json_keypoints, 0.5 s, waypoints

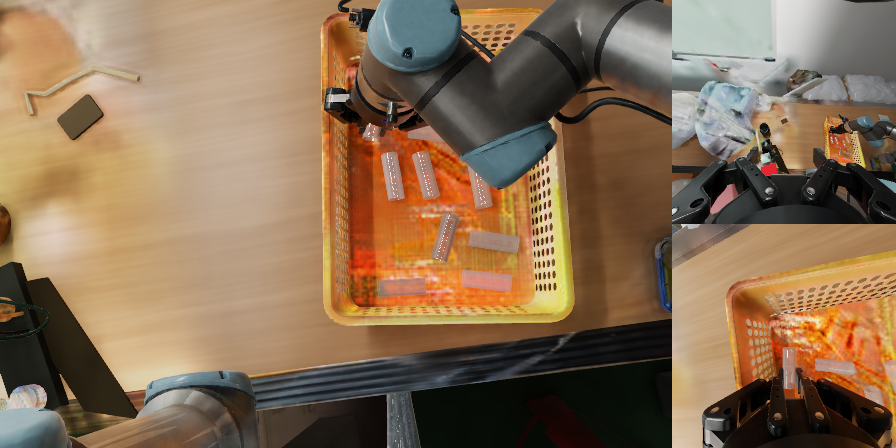R 486 155 56, 4 21 -98, -25 -94 -21, 21. L 258 619 707, 47 -4 -88, 0 -100 4, 88. Camera 220 114 906, 17 12 -98, -14 -98 -15
{"right": {"points": [480.5, 130.3, 173.5, 491.0, 174.5, 60.5, 480.5, 135.5, 51.8]}, "left": {"points": [201.4, 623.1, 812.7, 257.6, 564.8, 709.1, 257.7, 672.3, 704.5]}}

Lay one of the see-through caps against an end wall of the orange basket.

{"right": {"points": [537.1, 112.8, 171.3, 542.2, 150.6, 57.1, 539.8, 131.3, 52.4]}}
